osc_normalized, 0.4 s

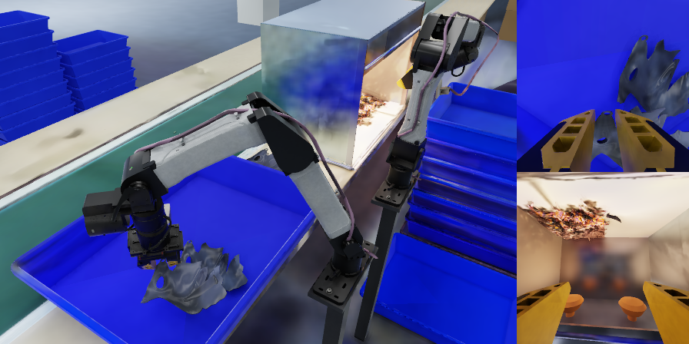R 103 -469 230, 83 -2 -55, 0 100 -4, 94. L 302 447 83, 14 -15 -98, -70 -72 0, 25. Camera -174 795 686, 46 -68 -56, -83 -56 -1

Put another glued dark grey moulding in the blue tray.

[0.000, 0.000, 0.000, 0.000, 0.000, 0.000, -1.00, -0.023, 0.169, -0.222, 0.009, -0.017, 0.010, 0.68]
